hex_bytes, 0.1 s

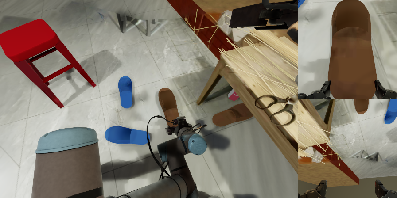R 212 156 273, 1 54 84, -100 -1 1, 88. L 143 809 276, -12 83 54, 98 0 21, 80. Camera 857, -2 86 51, 100 3 0

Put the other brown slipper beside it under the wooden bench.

8008008008008008000007C583B7627718088CD57A
